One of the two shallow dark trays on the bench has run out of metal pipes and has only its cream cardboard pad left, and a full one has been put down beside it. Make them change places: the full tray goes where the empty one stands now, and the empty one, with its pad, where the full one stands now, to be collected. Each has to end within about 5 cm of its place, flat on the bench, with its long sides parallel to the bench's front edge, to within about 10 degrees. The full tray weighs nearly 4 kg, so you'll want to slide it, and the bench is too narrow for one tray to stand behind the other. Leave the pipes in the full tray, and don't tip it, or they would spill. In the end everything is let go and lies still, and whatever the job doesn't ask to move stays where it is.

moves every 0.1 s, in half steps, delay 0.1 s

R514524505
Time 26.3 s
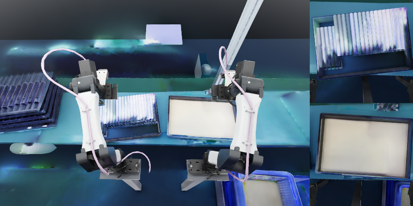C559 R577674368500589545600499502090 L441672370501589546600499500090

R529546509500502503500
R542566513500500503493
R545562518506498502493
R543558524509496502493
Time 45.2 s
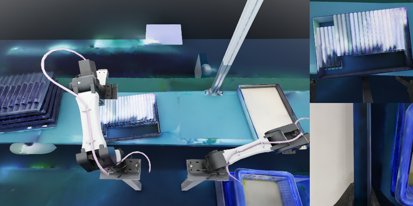C559 R702781339538590520506520402012 L441672370501589546600499500090

R496502502
R496502505
R496502505
R481512518505496507490
R465522531508490512490
R469516529506492508529
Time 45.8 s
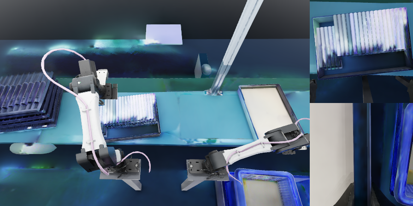C559 R702781338537591520505519402012 L441672370501589546600499500090

R475508526506494505529
R478478526505494504522 L492512506
R485442527503494500500 L484524510
R492420527504494495500 L481528513
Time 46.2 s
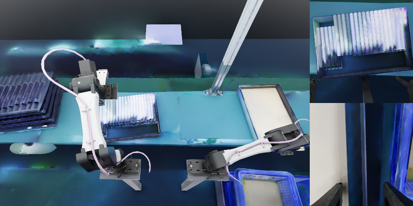C559 R700783338535592519503519402039 L440673370500589546600499501090

R486396531504490495500 L474532517503500500495
R478386537504488495500 L473534524504502501495
R463390539503484497500 L469540526
R435422550502478501500 L471538527506502500500
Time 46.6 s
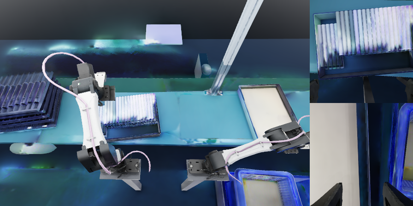C559 R700770337538591518503518402039 L436679371499590545600499503085

R412452558502472504500 L472536529506502500500
R399474563502466507500 L475534529507502501500
R399482563502464504500 L475532529507504501494
R408474566504464501500 L473532527506504500494
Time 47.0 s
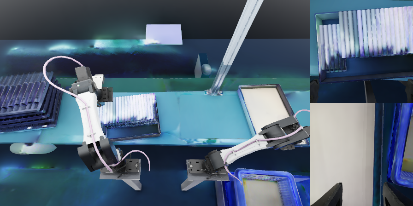C559 R687764340534592518509516402039 L432685374499589545600499504084

R415466566505464497500 L472530526
R417464568505462497500 L475532526
R417466568505462497500 L476534524504502501500
R414470565507462498500 L476534524
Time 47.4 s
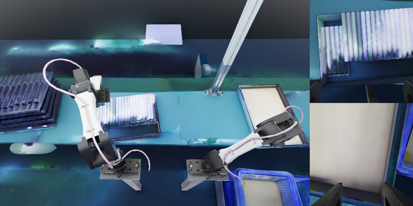C559 R674763345530593519520514403039 L428691376499589546600499504080

R408474563507462498500 L475534523504502501495
R406474561506462500500 L473534524506502500495
R405476563507462501500 L473534524
R406476561507464501500 L473534524
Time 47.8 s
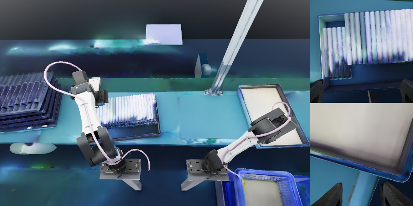C559 R660761350526594521532512406039 L424696379498589546600499505075

R402478557507464501500 L473534524
R402480555506464502500 L475534523
R400480553506464502500 L475536523504502501494
R401480552506464502500 L475536523504502501494
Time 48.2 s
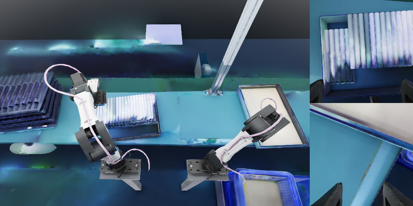C559 R646760355523595523544511411039 L420702381498589546600499505074

R397482548506464502500 L475536523
R397484545504466501500 L473536522
R396486542503466503500 L473536522
R396486542503466503500 L473536522504502498500
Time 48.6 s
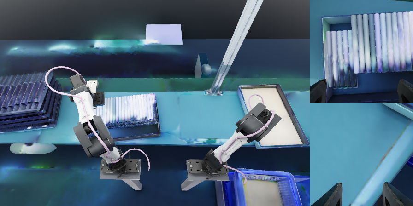C559 R632759360519595525556511418039 L417708384498589546600500506070

R398488538503468503500 L473536522506502500495
R396488534502470504500 L474538520506502500495
R396490531502472504500 L474538520
R394490530500472506500 L473538522
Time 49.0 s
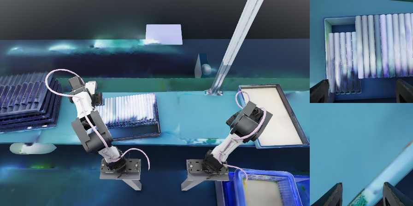C559 R618758365515595526567510426039 L413713386497588547600500506065

R393492525500472506500 L473538522
R392494523499472507500 L474538520503502500500
R391496518499472507500 L474538520504502498495
R390496516496474507500 L474538520504502498495
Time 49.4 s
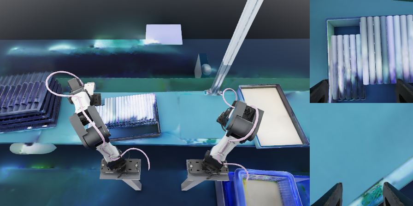C559 R604757369512595527576509436039 L409719389497588547600500507064

R389496512496474507500 L473538519
R390496510496474507500 L476538519
R390498504495474506500 L476538519503502500500
R391500503493474508500 L474536520
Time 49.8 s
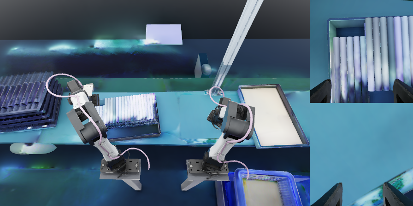C559 R589757373509596528584508446039 L405725391497588547600499507060

R391500500493476508500 L473536522504500501494
R392500499492476506500 L470534522506500500494
R394498500492476506500 L469532523507500501500
R395498501492476506500 L468530525507502501500
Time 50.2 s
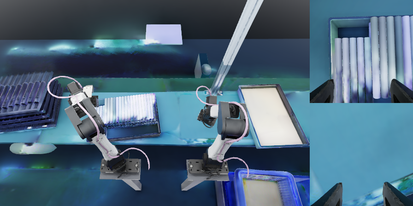C559 R574757374505596526590507457039 L402732393497588547600499508055

R397498505493476505500 L468530525507502501500
R395502504492476503500 L468526528507502501500
R395506498489474504500 L465524531507502501495
R396508494489476504500 L464522532509502502495
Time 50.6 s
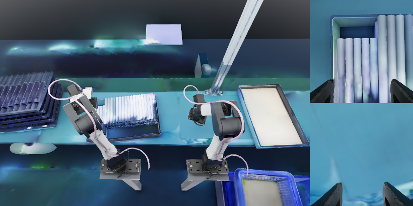C559 R559756377502596526595506468039 L398738395497588547600499509054

R397508493487476502500 L465524531507502504500
R397508490487476502500 L468526528506502502500
R397508490487474502500 L468528528506502502500
R400508487487474502500 L465528528507502501500
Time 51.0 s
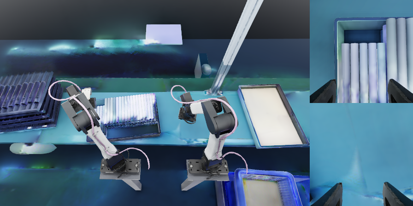C559 R544756379500597525598505479039 L394744398496588547600499510050

R401510485486474501500 L463528526507502501495
R400510484486474498500 L463528526507502501495
R401512482486474498500 L466528526506502502500
R401512480486474498500 L469528526506502502500
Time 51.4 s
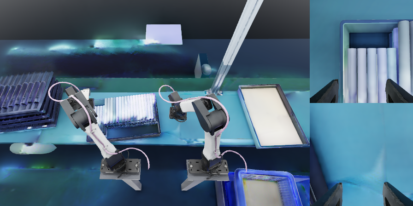C559 R529757380497597523599505491039 L390749400496588548599499510046

R409512476486476498500 L470528525
R420512475486478498500 L470526522
R435510475487480497500 L473520519
R446510474487482497500 L477516517506502500495
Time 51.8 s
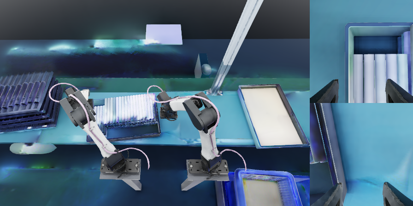C559 R515757381496598521600504501039 L387754402495588548599500511046

R454510473487484497500 L481512515506502500495
R460510473487484497500 L482512514
R466512472487486497500 L485512514
R468510472489486498500 L487510512
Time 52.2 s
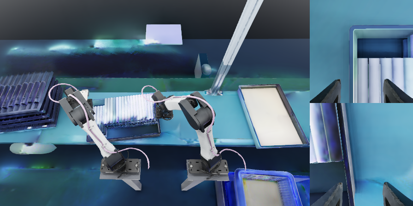C559 R509757381496598520600503506039 L385756404495587549599500511041

R468510472489486498500 L488510511
R468510472489486498500 L486508509
R467510474489486498500 L486510509
R473510473490488499500 L488508508
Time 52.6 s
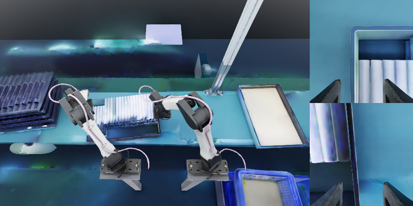C559 R506758382496598519600503508039 L384757404495587549599500511041

R480510472490488499500 L491506508
R485510471490490499500 L492504506
R487510473490490499500 L493504508
R487510473490490499500 L492504506
R487510473490490499500 L492504506
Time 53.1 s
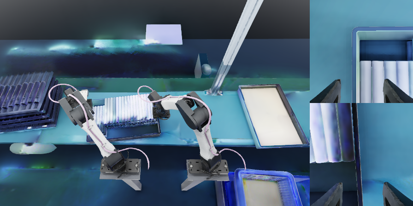C559 R505758381496598519600502509039 L383758405495587549599500511041

R487510475490492499500 L493504505
R489506482492494501500 L497502503
R494502492496496502500
R497498497
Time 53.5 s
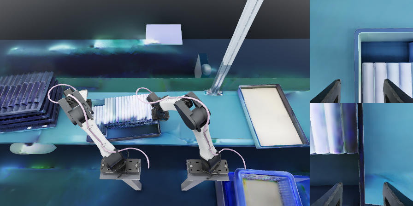C559 R504759378496599515599502512039 L382758405495586550599499510041

hold
hold
hold
hold
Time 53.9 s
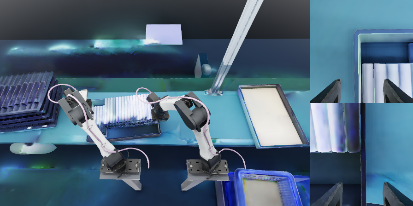C559 R503759378496599514599503513039 L382758405496586550600499510041

R496522502 L494516522
R494546500500498500500 L490532542
R494570500 L488548556
R494584500 L491556556
R494582500 L501564538
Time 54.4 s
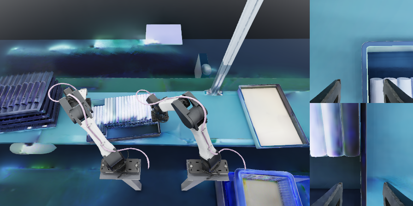C559 R503766378496599513599502513039 L379763412495586551600500509041

R496578502 L504570520497494497500
R496568502 L504568501496494499500
R497560500 L500560500497494500500
R498540499 L497532503500494503500
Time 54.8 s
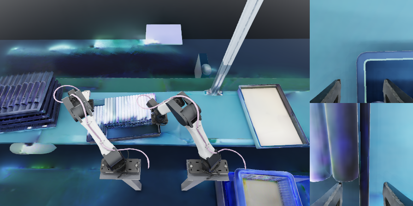C559 R503777378496599513599502513039 L380775415497587550600498508041

R500522497 L493508508502494504500
R500510497 L496502505500494503500
R501508496 L500502500
R504510493
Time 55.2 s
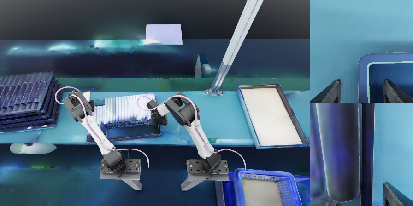C559 R502780379495599514599503513039 L379777415496586551600499509041

R504510493 L501504498
R504508493500498500460 L503504497497496500460
R504506493498500499460 L504502495497498500460
R504502495498500499483 L504502495498500499483
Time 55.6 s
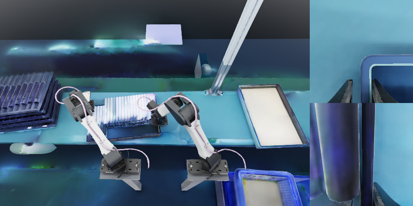C559 R503780379495599515599503513012 L379777416496586551599499511013

R500500494500498500493 L498500496497500503493
R500500494500498500493 L498498496497500503493
R500498494498498499493 L498498493497500503493
R494472510508498507493 L485456517509502511493
R488444526515498513493 L470414540521502516493
R488446526514498512493 L471416539521502516493
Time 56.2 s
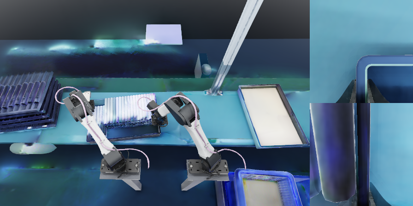C559 R503780379495599516599503513007 L379777416496586551599498511008

R486446528512500511493 L471418539519502514493
R488446526512500508493 L470418537518502516493
R487446523510500506493 L470418537518502516493
R487448523510500506493 L470420537518502516493
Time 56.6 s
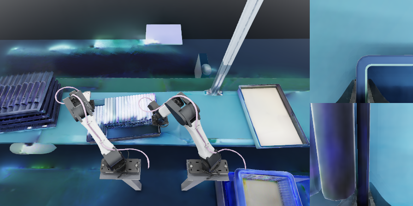C559 R503780379493598517599505514007 L379777416496586551599498511008

R489446525509500505493 L470418537518502516493
R489448525510500506493 L470420537518502516493
R486448525510500506493 L471422536518502516493
R485448524510498506493 L471422536518502516493
R483452528512498505493 L469424539518502516493
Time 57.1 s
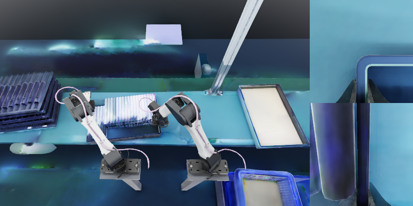C559 R503780378493599516599505514007 L380777415497586550599497511008

R484458531513498503493 L467426543521502516493
R480466538516498506493 L465426549525502517493
R480472541519498506493 L465428552525502517493
R479476542519498506493 L465430552527502518493
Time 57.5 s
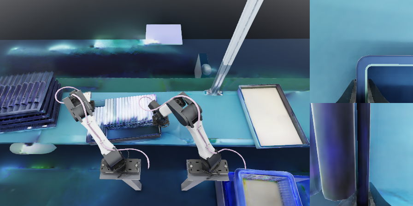C559 R504777376493599512599505513007 L381776413497588548599497511008

R478478540517498505493 L466436550525502517493
R482482535514498505493 L469448547524502515493
R486486531513500503493 L474462541521502513493
R490490523510500501493 L475474537518502513493
